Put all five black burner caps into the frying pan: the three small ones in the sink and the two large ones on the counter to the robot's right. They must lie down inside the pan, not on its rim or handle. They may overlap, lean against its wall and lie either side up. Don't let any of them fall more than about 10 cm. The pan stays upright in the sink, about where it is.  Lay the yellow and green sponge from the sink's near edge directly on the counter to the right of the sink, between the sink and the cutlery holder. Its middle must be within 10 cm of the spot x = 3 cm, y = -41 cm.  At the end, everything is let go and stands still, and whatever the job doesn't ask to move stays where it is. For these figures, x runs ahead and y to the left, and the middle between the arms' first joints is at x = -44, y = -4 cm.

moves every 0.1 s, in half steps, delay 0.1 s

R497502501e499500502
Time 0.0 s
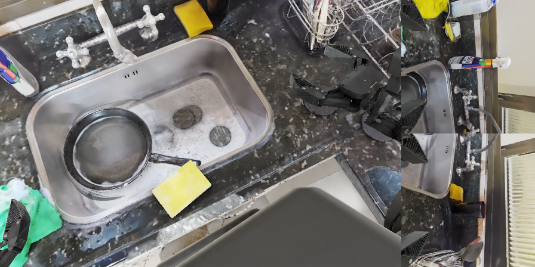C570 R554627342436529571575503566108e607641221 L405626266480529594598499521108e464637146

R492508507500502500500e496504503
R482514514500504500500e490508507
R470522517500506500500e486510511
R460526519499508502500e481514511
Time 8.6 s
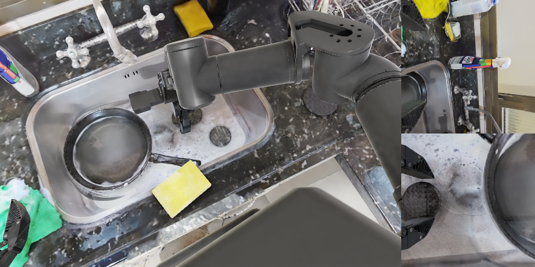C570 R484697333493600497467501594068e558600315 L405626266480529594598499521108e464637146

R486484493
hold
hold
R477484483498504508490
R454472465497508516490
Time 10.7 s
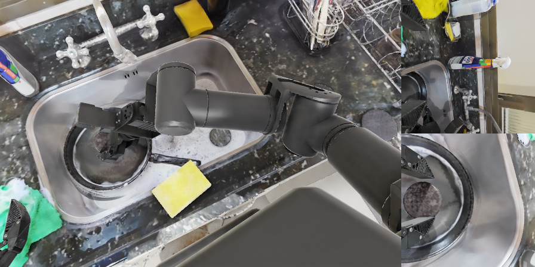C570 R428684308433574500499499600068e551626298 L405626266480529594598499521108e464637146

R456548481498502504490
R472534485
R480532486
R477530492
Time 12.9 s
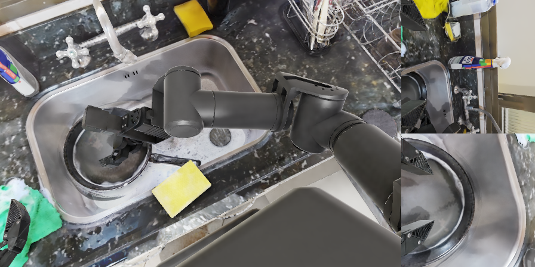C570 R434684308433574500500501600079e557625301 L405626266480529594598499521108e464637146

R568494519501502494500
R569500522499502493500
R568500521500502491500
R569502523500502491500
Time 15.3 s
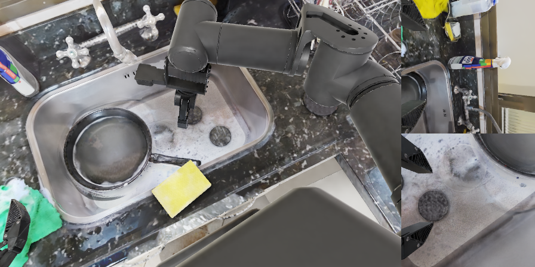C570 R490694337494600499519502598084e556600314 L405626266480529594598499521108e464637146

R512502521502500490500
R509504513501500494500
R504504506
Re493488501
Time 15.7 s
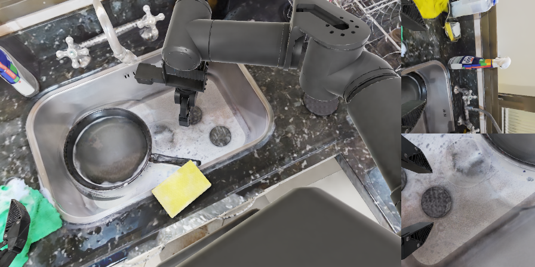C570 R492695339499600499520501598084e552596315 L405626266480529594598499521108e464637146

Re495488502
R499498506
hold
hold
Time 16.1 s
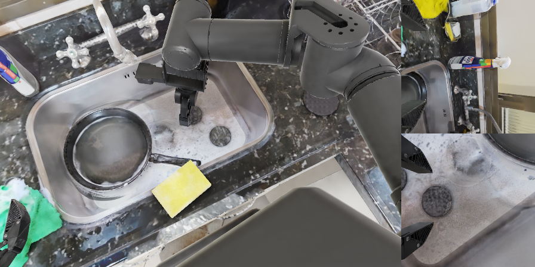C570 R492695340500600499520501598084e552595315 L405626266480529594598499521108e464637146

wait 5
R500524500
R499546502
R505558498
R506554496
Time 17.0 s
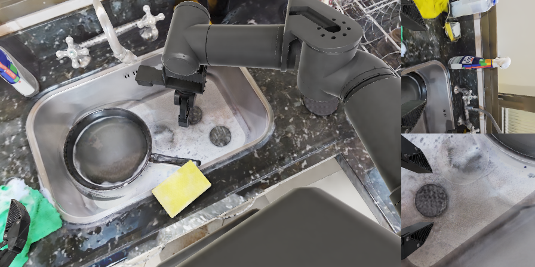C570 R491702340499600500520500598084e550597314 L405626266480529594598499521108e464637146

R506534496
R504518495
R501506498500500500478
R501504498500500500478e496492500
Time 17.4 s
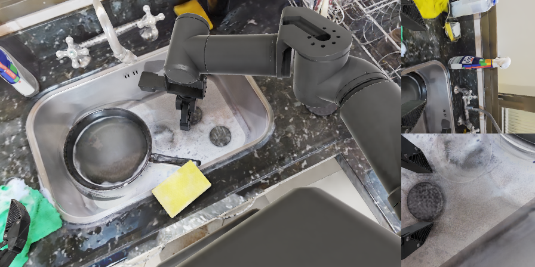C570 R492706340499600500520501598083e549599313 L405626266480529594598499521108e464637146

R501502498500500500482e496492500
R503502499501500498492
R504504497501500498494
R502504496498500499494
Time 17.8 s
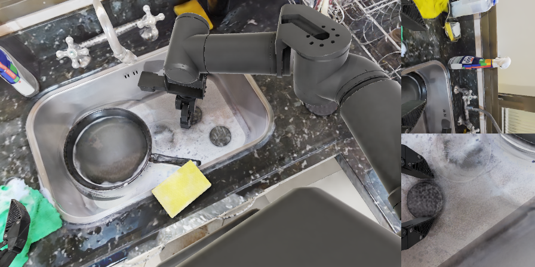C570 R492706340499600500520500598069e549599313 L405626266480529594598499521108e464637146

R502504496498500499494
R501482494500500500488
R497458492
R484440488
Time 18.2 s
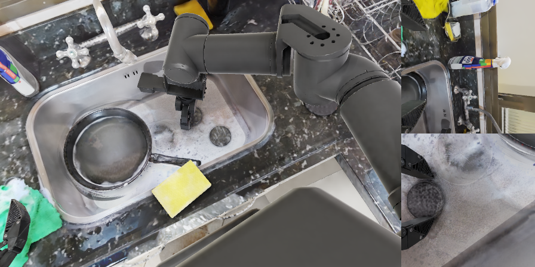C570 R492704339500600499520501598068e549598313 L405626266480529594598499521108e464637146

R472436485
R480460486
R488482497e493482501
R499496502e495486502
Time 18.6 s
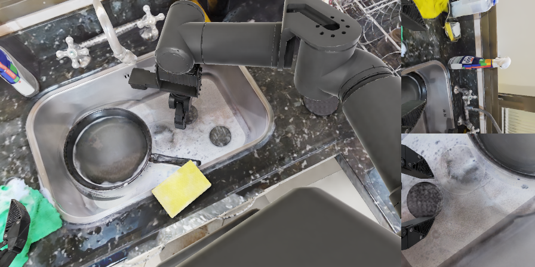C570 R488696335499600499520501598068e549595314 L405626266480529594598499521108e464637146

R501496507
R500496504
R500496504
R499496502
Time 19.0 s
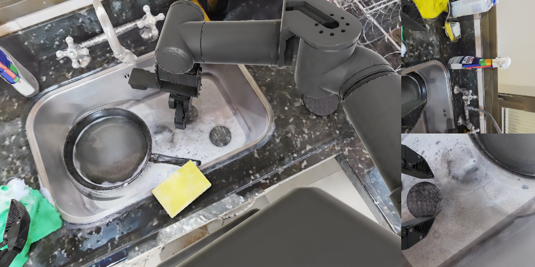C570 R489695336500600500520501598068e549594314 L405626266480529594598499521108e464637146

R499498502
hold
hold
hold
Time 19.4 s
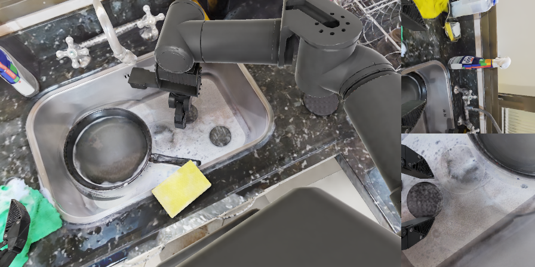C570 R489695336499600500520500598068e550594314 L405626266480529594598499521108e464637146

hold
R487492481504508511490
R475482459509514524490
R469478444507516532490
R470478442507518532490
R465478442508518530490e575536495
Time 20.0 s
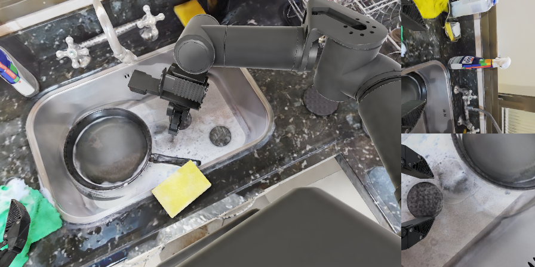C570 R483691329483598508530497595068e561600315 L405626266480529594598499521108e464637146

R464480441508516530490
R459478446509514528490
R455480450508514526490
R444480460505510522490
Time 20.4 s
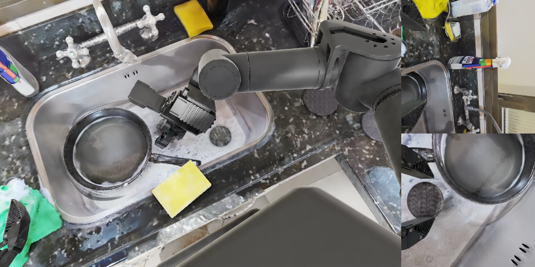C570 R473685319463591520543498590068e571607314 L405626266480529594598499521108e464637146

R436482468505508518490
R434482476506508516490
R432486481502504510490
R432488495
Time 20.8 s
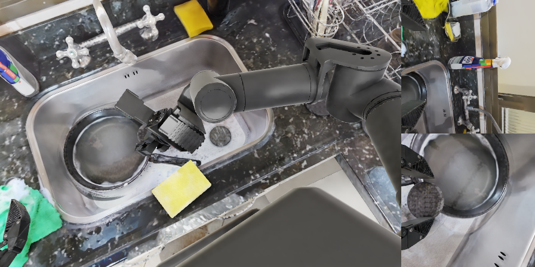C570 R460682314455586524548500588068e567612311 L405626266480529594598499521108e464637146

R429484504501502503490
R428490508e436504485
R425500509e432502481
R430504507
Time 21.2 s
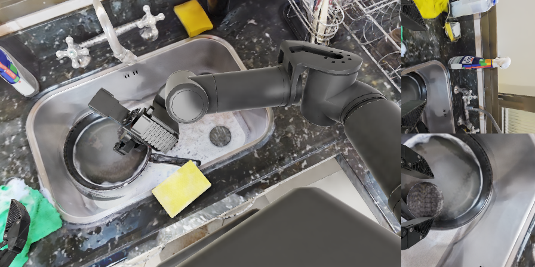C570 R446681316454585525549500587068e554612309 L405626266480529594598499521108e464637146

R441522508
R447542508
R456550504
R466550502
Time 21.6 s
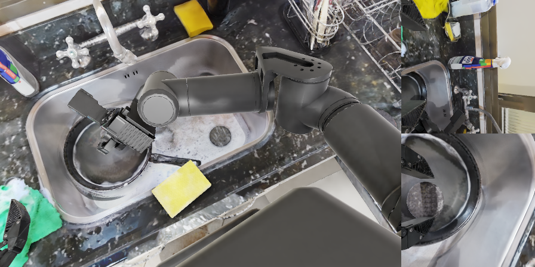C570 R436686317454585525548501588068e544612305 L405626266480529594598499521108e464637146

R477550502
R485548499
R488540497
R492526498
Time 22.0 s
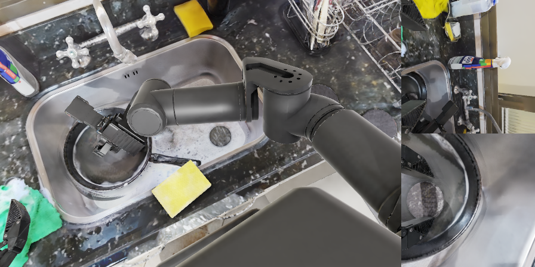C570 R431695318454585525549500587068e538613301 L405626266480529594598499521108e464637146

R496512498500500500514
R501502498500500500512
R504480497500498500510
R508460497
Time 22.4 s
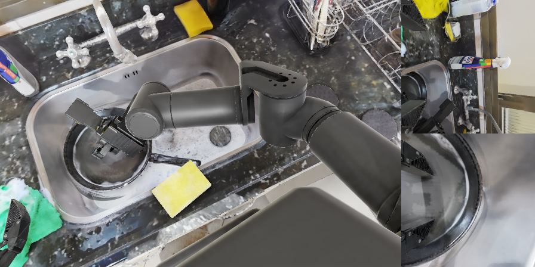C570 R430697318454585525548500588077e537614300 L405626266480529594598499521108e464637146

R505466503
R501486503
hold
hold
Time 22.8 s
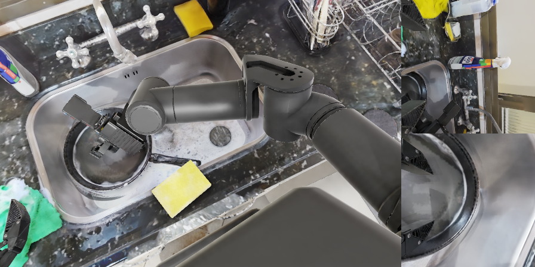C570 R431692318454585525548500588079e539612302 L405626266480529594598499521108e464637146

hold
R529486500
R553472500
R556470504
R558476499
R567480498
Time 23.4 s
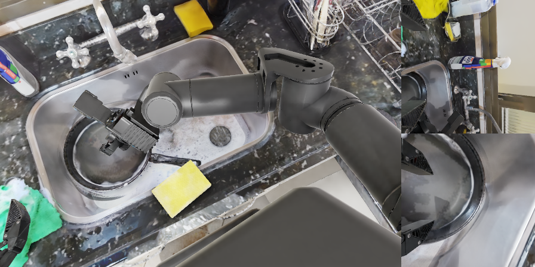C570 R441686318454585525548500588079e550613307 L405626266480529594598499521108e464637146

R571484500
R571488500499498497500
R572492501
R572496503497500496500
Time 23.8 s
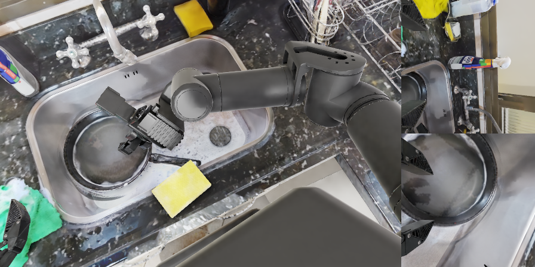C570 R455683318455586524547500588079e562612310 L405626266480529594598499521108e464637146

R574502502497498492500
R574506502496494489500
R573506505496494489500
R571508509497492488500e539494503
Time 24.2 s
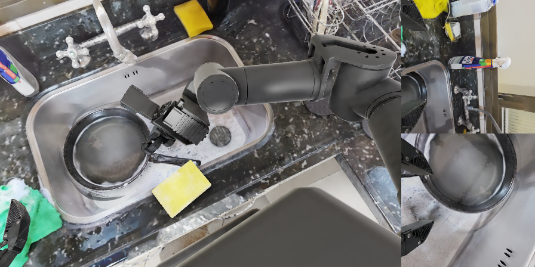C570 R469684318459589521545500589079e572611312 L405626266480529594598499521108e464637146

R572510507494490484500e532492502
R568512505494492484500
R568514510495492482506
R571518509492490479506
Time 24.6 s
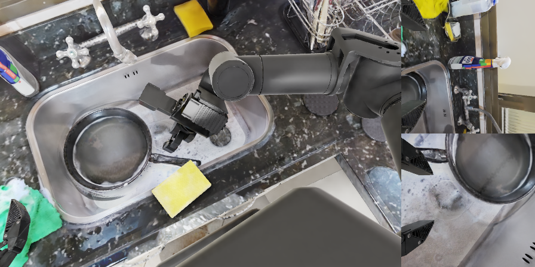C570 R485687319469594514538498593080e578608313 L405626266480529594598499521108e464637146

R570518511492488479505
R569518513494488480500
R569518513494490480500
R566518511494490480500
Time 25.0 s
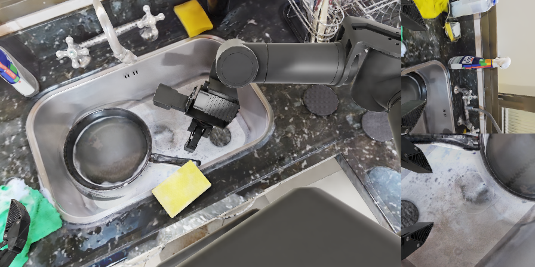C570 R499691320483598506529499596085e580605314 L405626266480529594598499521108e464637146

R542510509495494487500
R532508506496494489500
R533508505498494490500
R531510504498494490500e496474509
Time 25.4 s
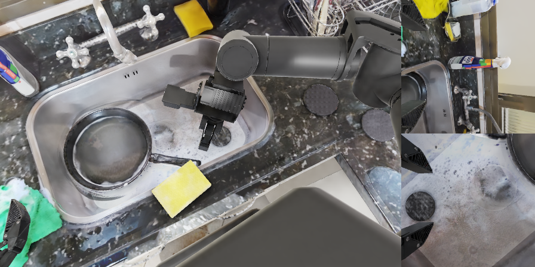C570 R507693321491600503525499597085e580602315 L405626266480529594598499521108e464637146

R527508504497496492500e495468511
R524504511500498491500
R518504508501498494500
R514504502500496496500
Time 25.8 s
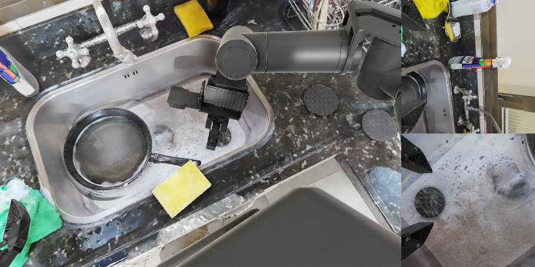C570 R512694322497600501523500597085e579598317 L405626266480529594598499521108e464637146

R513504500498496495500e495480506
R513504500e494474508
R513502506500498496500
R509502504
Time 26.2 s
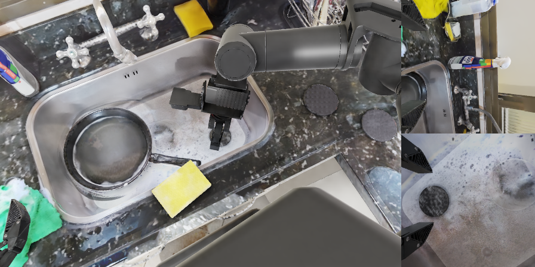C570 R514695322499600500521501598085e578596317 L405626266480529594598499521108e464637146

R504500502
hold
hold
hold
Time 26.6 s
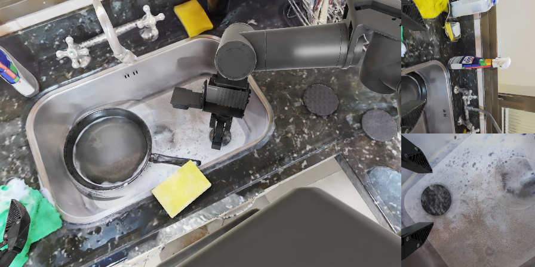C570 R515695322500600500521500598085e578596317 L405626266480529594598499521108e464637146

R501526498
R502548496
R504558491
R503554493
R501534494
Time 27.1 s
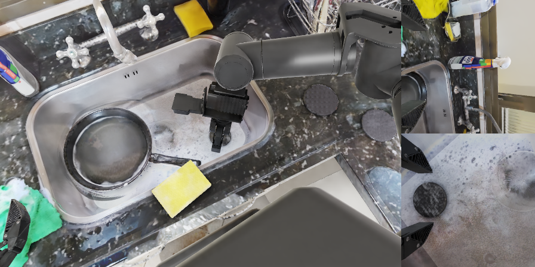C570 R515703322500600500520500598085e577599317 L405626266480529594598499521108e464637146

R501516494
R498506499500500500477e496490503
R500504500500500500477e496488503
R501500503500500500482
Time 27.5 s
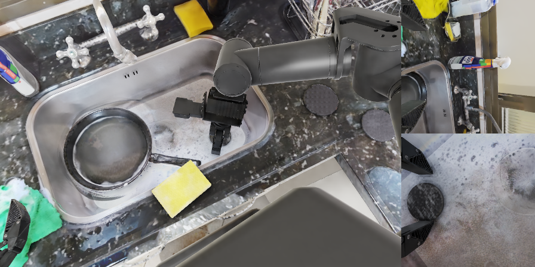C570 R515706321500600499520500598075e577600316 L405626266480529594598499521108e464637146

R504498502500500500493
R504498502500500500494
R504500502500500500494
R502500501500500500494
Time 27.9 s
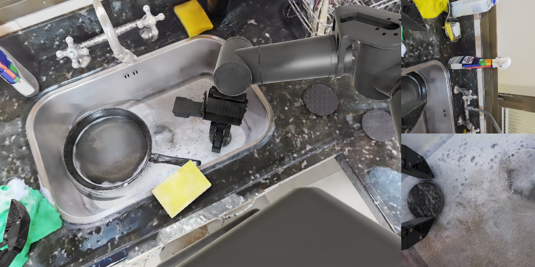C570 R515706322500600499520501598068e577599317 L405626266480529594598499521108e464637146

R498478499500500500488
R494456499
R474442503
R463440505
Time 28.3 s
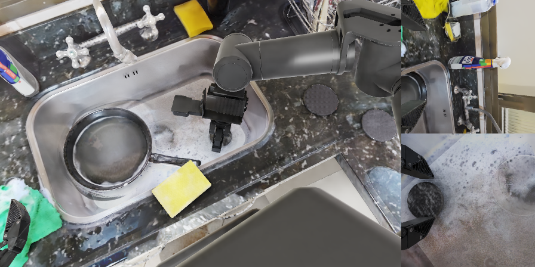C570 R514699321501600499520501598068e576596317 L405626266480529594598499521108e464637146

R471462502
R487486505e491484505
Re496490503
hold
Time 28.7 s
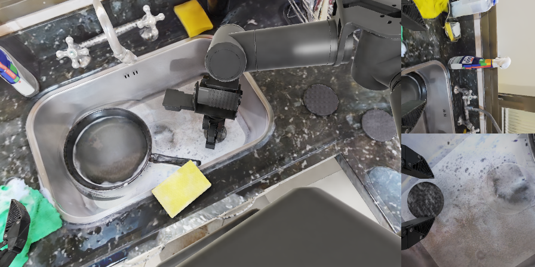C570 R510695321500600499520501598068e574593318 L405626266480529594598499521108e464637146

hold
hold
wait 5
R474486494501502507490
R448472489503502512490
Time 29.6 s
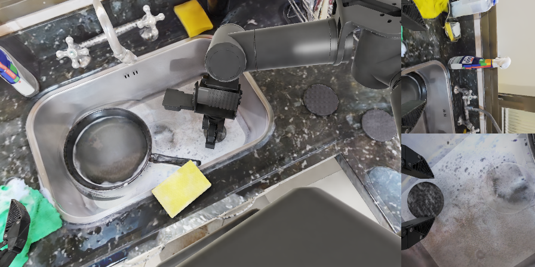C570 R508694320498600499521501598068e573593318 L405626266480529594598499521108e464637146

R441468490504502515490
R441470490504502515490
R439468489506502516490
R437468488506500516490
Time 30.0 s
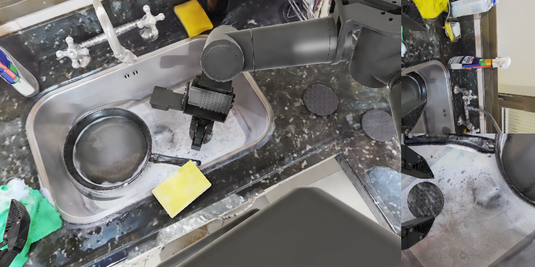C570 R496688318488599503522500597068e572592318 L405626266480529594598499521108e464637146

R435468487504500515490
R433468488504502515490
R434468489504502515490
R436474485504502515490
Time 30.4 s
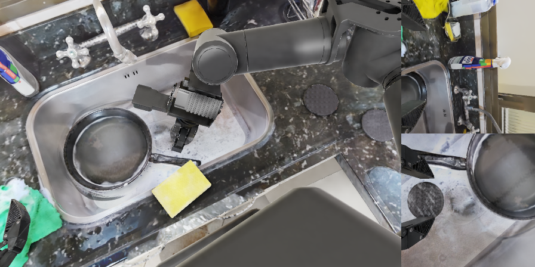C570 R485682316478598505523500597068e569592318 L405626266480529594598499521108e464637146

R432478484504502515490
R434484480502500514490
R433492482502500510490
R431500483502502510490
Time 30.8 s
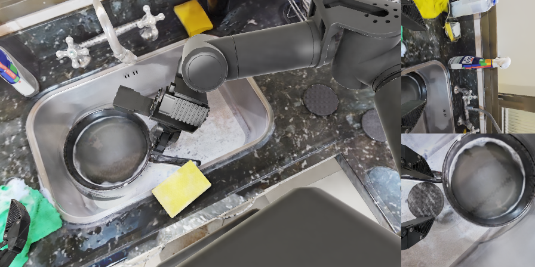C570 R469678312468594508524500597068e563594317 L405626266480529594598499521108e464637146

R432504481503502508490e456528486
R439518480502502505490e453532482
R436530477
R441532479498500504490
